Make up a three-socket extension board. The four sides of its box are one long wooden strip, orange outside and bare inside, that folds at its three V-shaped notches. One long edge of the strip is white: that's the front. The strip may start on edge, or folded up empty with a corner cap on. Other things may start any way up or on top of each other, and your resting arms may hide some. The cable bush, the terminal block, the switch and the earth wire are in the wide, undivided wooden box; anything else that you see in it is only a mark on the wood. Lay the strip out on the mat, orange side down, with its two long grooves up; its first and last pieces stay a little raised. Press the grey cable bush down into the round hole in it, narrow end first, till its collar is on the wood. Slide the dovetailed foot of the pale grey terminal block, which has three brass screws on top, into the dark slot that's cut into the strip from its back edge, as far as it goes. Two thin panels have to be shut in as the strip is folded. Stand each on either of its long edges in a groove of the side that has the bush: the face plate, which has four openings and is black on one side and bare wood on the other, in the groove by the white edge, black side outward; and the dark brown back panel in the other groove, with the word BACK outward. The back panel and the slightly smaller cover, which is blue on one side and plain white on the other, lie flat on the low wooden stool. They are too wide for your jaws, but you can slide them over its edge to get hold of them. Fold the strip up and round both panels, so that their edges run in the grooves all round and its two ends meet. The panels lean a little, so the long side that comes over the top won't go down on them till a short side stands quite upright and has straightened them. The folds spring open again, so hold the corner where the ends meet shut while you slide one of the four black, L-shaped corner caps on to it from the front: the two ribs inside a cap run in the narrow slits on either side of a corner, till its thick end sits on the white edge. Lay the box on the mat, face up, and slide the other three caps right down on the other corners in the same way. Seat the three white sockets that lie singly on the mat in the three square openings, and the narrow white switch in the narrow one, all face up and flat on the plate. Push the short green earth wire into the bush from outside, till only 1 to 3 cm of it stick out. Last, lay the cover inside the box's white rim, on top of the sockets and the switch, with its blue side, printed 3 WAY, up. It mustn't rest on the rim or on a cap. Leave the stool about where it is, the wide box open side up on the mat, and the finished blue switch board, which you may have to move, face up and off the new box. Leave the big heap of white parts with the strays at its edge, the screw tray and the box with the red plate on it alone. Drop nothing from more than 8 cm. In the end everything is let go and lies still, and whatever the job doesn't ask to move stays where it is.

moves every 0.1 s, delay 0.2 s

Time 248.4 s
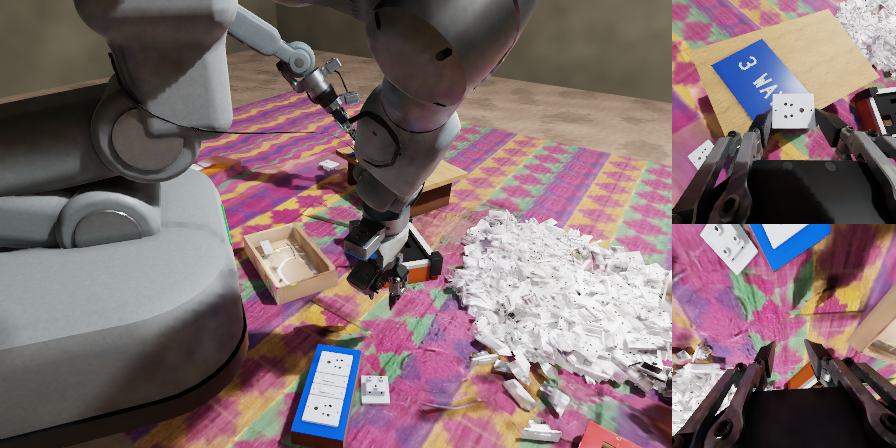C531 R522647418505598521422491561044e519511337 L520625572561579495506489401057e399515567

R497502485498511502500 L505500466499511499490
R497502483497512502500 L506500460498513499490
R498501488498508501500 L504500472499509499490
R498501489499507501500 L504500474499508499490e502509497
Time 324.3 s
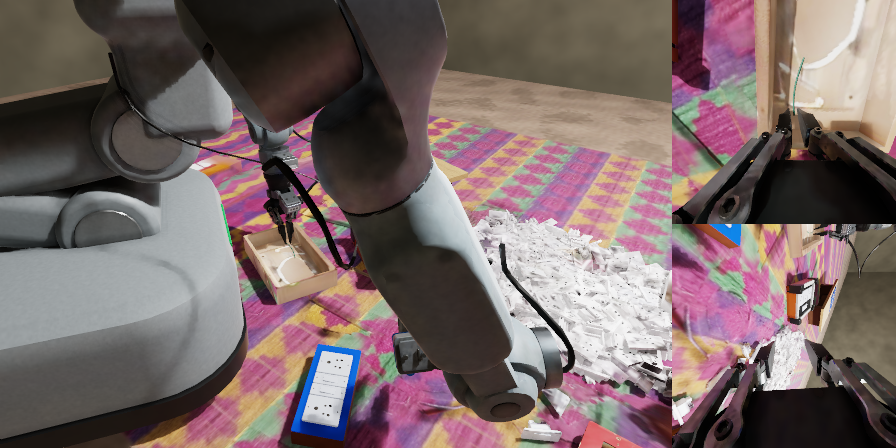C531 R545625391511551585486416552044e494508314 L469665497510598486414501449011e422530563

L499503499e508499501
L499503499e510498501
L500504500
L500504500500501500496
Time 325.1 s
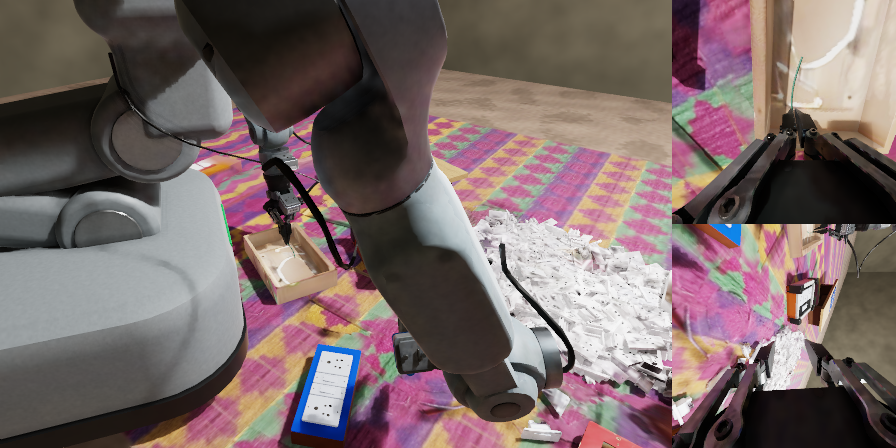C531 R545625391511551585486416552044e494508314 L469665497509598485414500449003e424529563

L502501502
L502501502
L502501502
L502501502
L502501502
L502501502
L502501502
L502501502
L502501502
L502501502
L502501502
L502501502
L502501502
L502501502
L502501502
L502483502500498499499
L503465501501495499499
L506465496500489500499
L509474490499484499499
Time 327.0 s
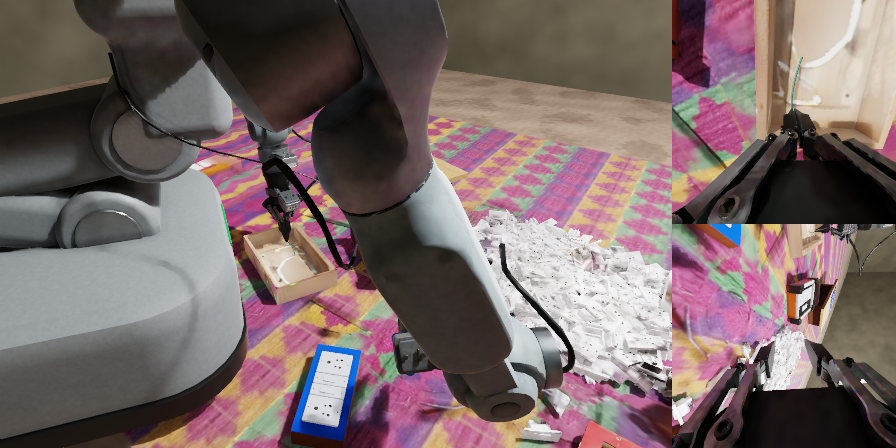C531 R545625391511551585486416552044e494508314 L468659499510599487416501445002e423527564

L509485493500482499499
L509491493500483500499
L511494491499483500499
L513495490499483500499
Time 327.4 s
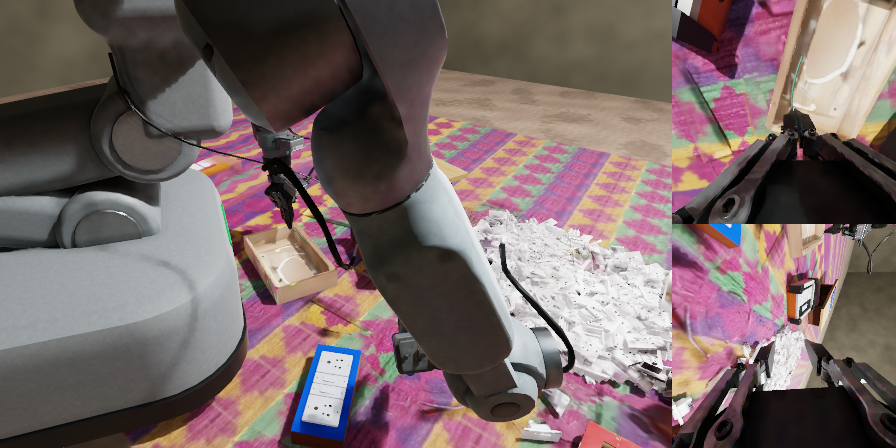C531 R545625391511551585486416552044e494508314 L472652496513599489431502428002e423525566

L513497489500482500499e507512493
L514497488500482499499e512511493
L514498489500483499499
L513499490500483500499
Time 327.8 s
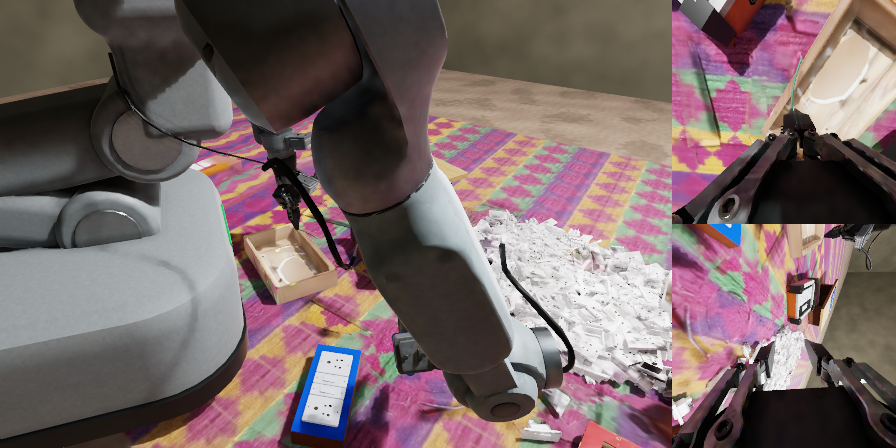C531 R545625391511551585486416552044e494508314 L478651492516598494456502410002e424530562

L514499490499482500499
L514499490499482500499e514511491
L514500491500482500499e517511491
L516500491501483499499
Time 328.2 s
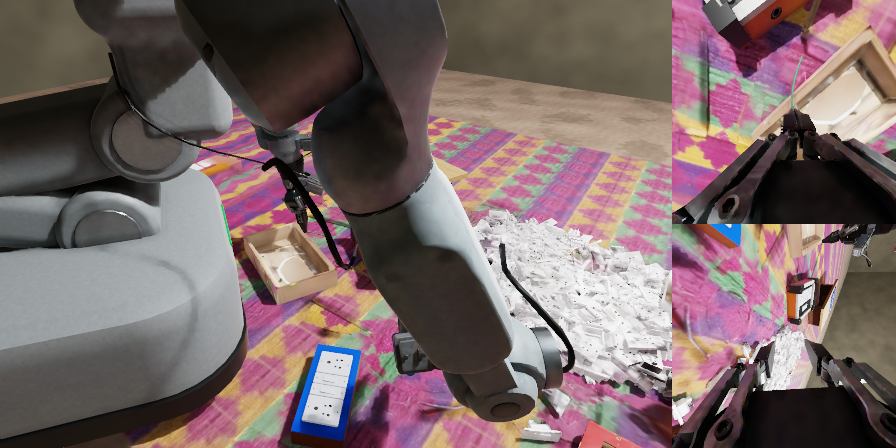C531 R545625391511551585486416552044e494508314 L482650488517598497478501403002e426536559

L515500491500482499499
L513501490500482500499
L513501491500482500499
L513501490499482500499
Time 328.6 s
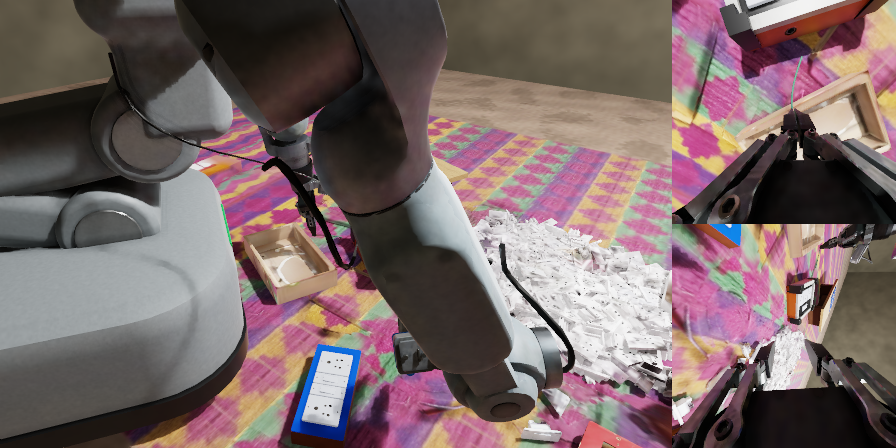C531 R545625391511551585486416552044e494508314 L489650484518598503507502400002e431542553

L513502492500481500499
L513503492500481500499
L512504492500482500499
L511505494500482500499
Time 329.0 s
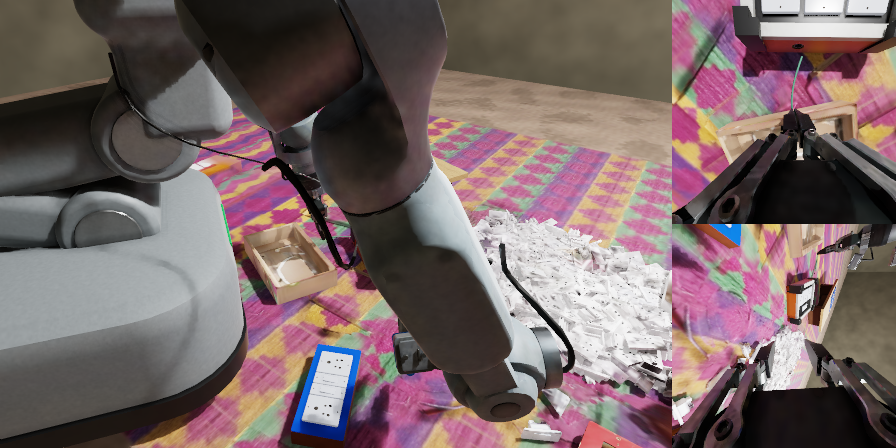C531 R545625391511551585486416552044e494508314 L494651480517598508534501406002e433549545

L508510494499483500499
L505514497500485501499
L501513499500489501499
L501510500500494500499
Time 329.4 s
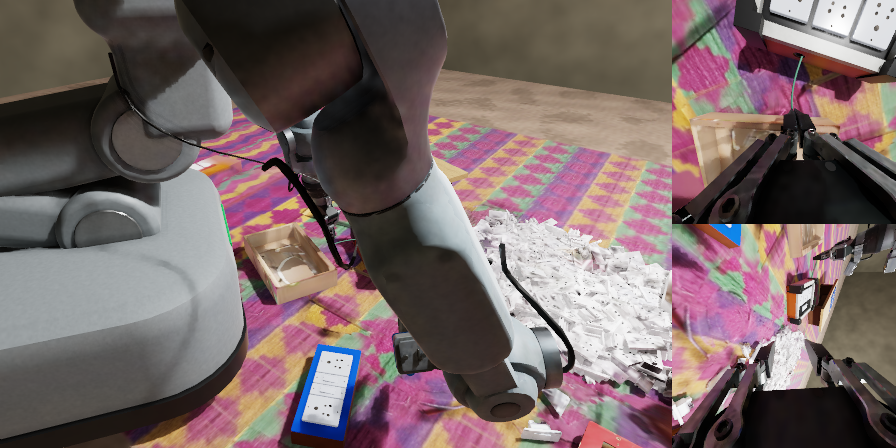C531 R545625391511551585486416552044e494508314 L498654477515598511556501417002e435555539

L500509501
L501508500
L500507500500499500499
L500507500
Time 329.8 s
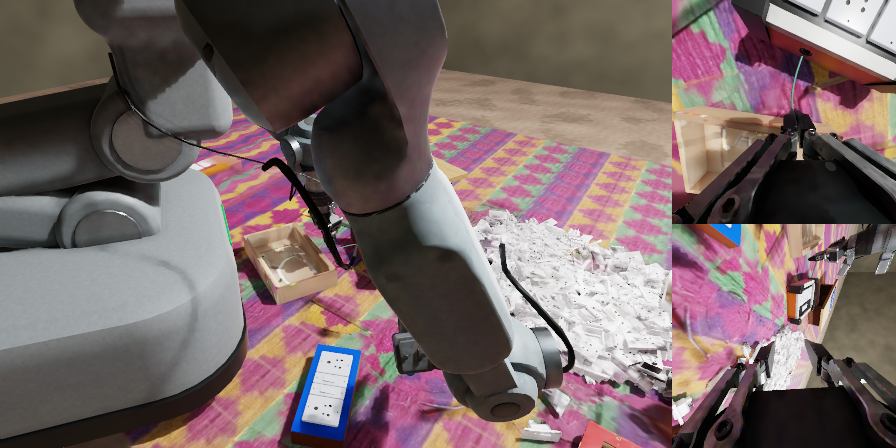C531 R545625391511551585486416552044e494508314 L498658477514598512560501420002e435557536

L500508500500499500499e505499499
L500505500e506498501
hold
hold
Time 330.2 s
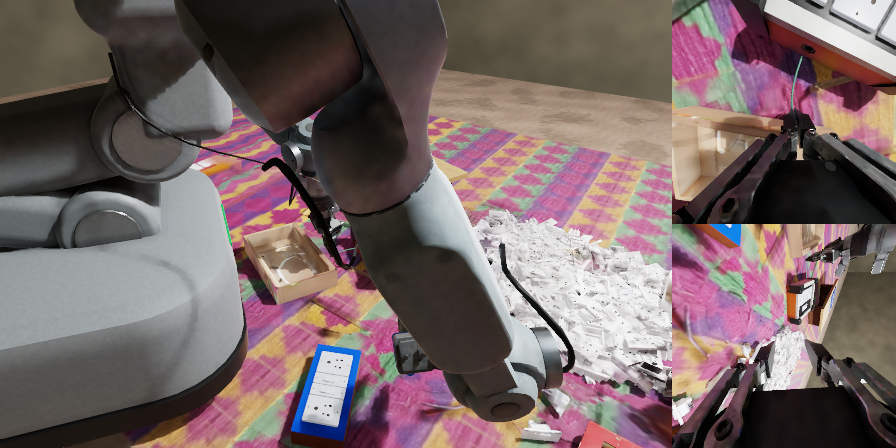C531 R545625391511551585486416552044e494508314 L498661477514598512561501421002e435557535

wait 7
L505501500499500500499
L510502499498500499499
L515501504498503499499
L516500508499505500499
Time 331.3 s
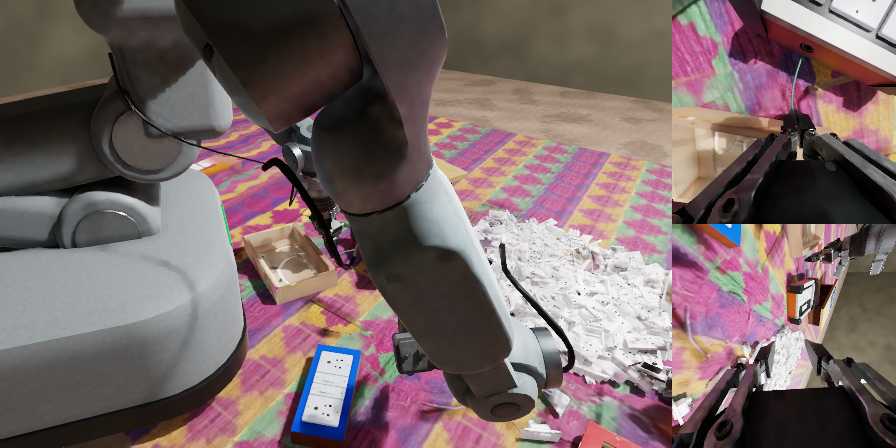C531 R545625391511551585486416552044e494508314 L499661476514598511561500421002e437556536

L518499512501506500499
L517500511501507500499
L510500507500504500499
L508500506500506500499
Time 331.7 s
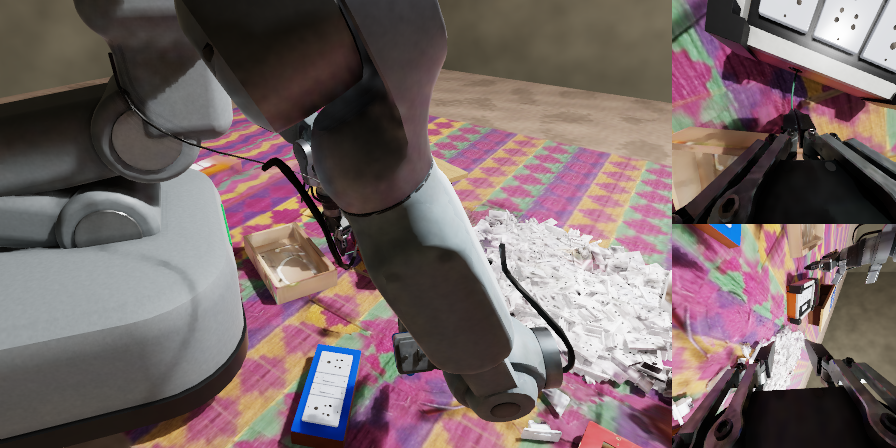C531 R545625391511551585486416552044e494508314 L506661479515598509555499416002e440555537

L508500506500509500499
L509499507500508499499
L508499506501506499499
L506500505501506500499
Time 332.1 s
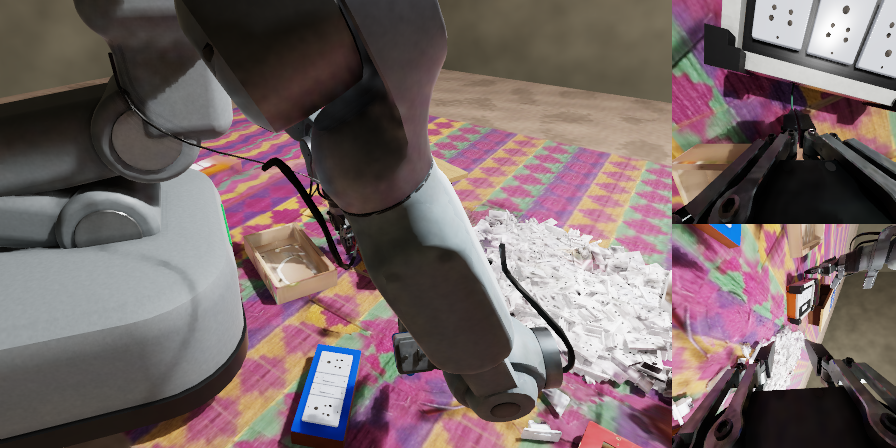C531 R545625391511551585486416552044e494508314 L509661481516599507547499412002e442553538

L507500504500506500499
L508499505500506500499
L507499505500505500499
L504500503
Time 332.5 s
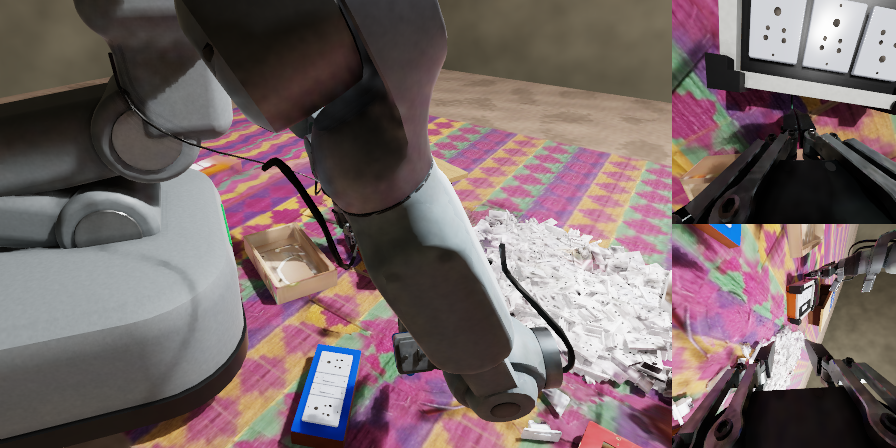C531 R545625391511551585486416552044e494508314 L511661482516599506539499408002e443551540

L502500502
hold
hold
L500499501501501500514
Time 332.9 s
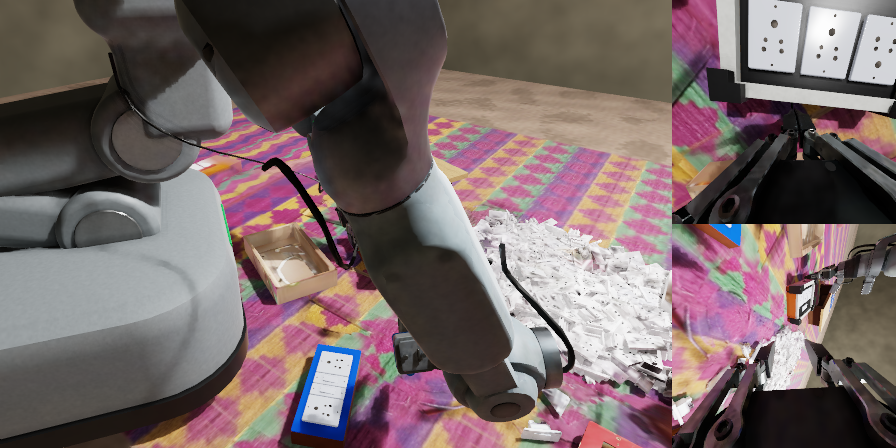C531 R545625391511551585486416552044e494508314 L513661483516599505536499407002e444551540

L500498501501501500514
L500498500500500500511
hold
hold
